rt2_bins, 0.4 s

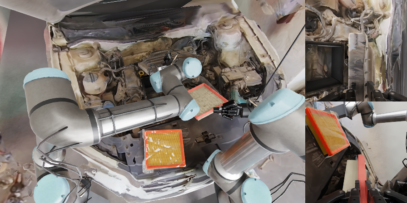R 387 -311 197, 12 96 -25, 19 23 95, 13. L 603 -51 281, 68 25 -68, 64 23 73, 23. Camera -86 24 983, 55 -1 -84, 1 -100 2

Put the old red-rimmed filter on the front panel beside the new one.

0 105 100 106 137 124 127 255 102 119 75 144 87 126 254
